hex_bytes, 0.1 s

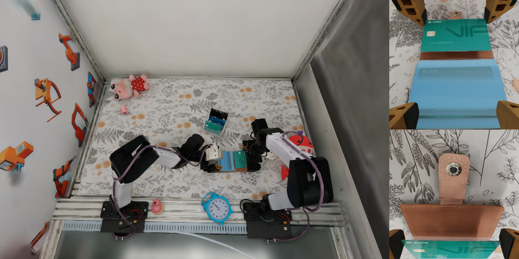R 232 908 344, -21 98 0, 4 1 -100, 84. L 104 914 341, 86 51 3, 3 2 -100, 66. Camera 946, -1 87 48, 100 1 0

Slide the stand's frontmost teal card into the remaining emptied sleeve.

8008008008008008002387F98018088008008004AC
